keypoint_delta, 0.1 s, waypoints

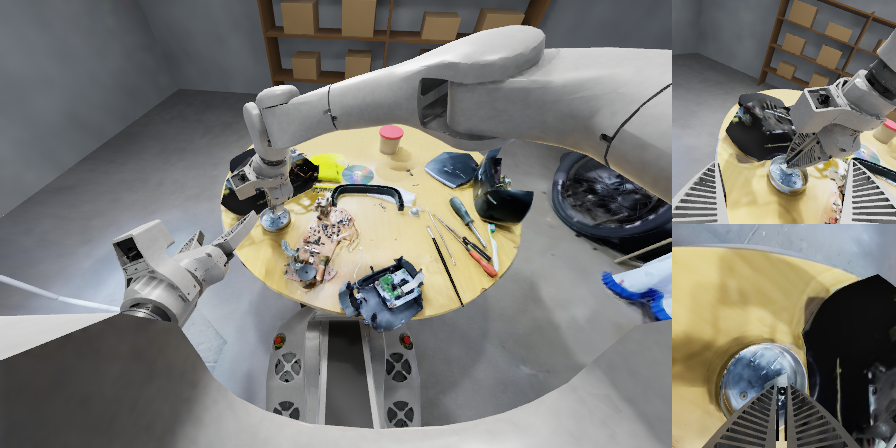R -185 535 506, -20 95 24, -52 -31 80, 7. L -230 397 328, 1 38 93, 94 -33 12, 119. Base. Head 0 50. Camera 572, 0 77 64, 100 0 0

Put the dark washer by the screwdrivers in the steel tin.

R500499499499498507504501500 L500500501 B500500499 E500498
